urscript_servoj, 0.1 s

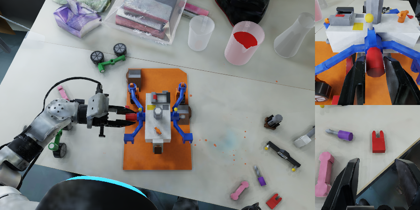R joints 57 -12 -7 -42 41 7 -25, 92 -313 29, 62 -58 -52, -69 -72 -2, 41. L joints -26 55 -29 0 -44 0 -56, 270 55 101, 16 -95 -25, -99 -16 -2, 19. Camera 83 -44 682, 37 6 -93, 16 -99 0
servoj([0.9991, -0.2180, -0.1205, -0.7394, 0.7134, 0.1211, -0.4409]) # right
rq_move(128) # right
servoj([-0.4534, 0.9541, -0.5126, -0.0048, -0.7741, -0.0048, -0.9832]) # left
rq_move(197) # left

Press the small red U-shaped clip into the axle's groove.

servoj([0.9900, -0.2192, -0.1215, -0.7260, 0.7040, 0.1168, -0.4390]) # right
rq_move(125) # right
rq_move(240) # left
